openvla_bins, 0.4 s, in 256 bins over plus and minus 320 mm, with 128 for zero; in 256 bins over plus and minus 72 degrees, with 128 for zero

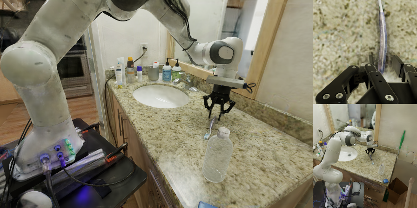R 268 61 708, -19 97 15, -87 -24 44, 39. Camera 382, 1 -90 -45

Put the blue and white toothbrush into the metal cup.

128 128 128 128 128 128 1
